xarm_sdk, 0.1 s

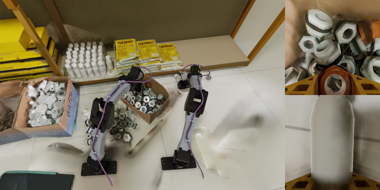R 553 -361 17, 43 18 -89, 28 -96 -6, 26. L 489 -9 118, 49 -18 -85, -37 -93 -1, 32. Camera -152 -10 968, 56 -4 -83, -6 -100 0
right.set_servo_cartesian([552.6, -361.4, 17.2, -176.0, -27.4, 14.2])
right.set_gripper_position(239)
left.set_servo_cartesian([488.8, -9.0, 118.3, -179.1, -31.4, -21.9])
left.set_gripper_position(291)

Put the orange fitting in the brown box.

right.set_servo_cartesian([569.5, -332.6, 18.4, -176.8, -30.7, 23.5])
right.set_gripper_position(0)
left.set_servo_cartesian([482.5, -12.0, 106.3, -179.5, -29.9, -22.5])
left.set_gripper_position(0)
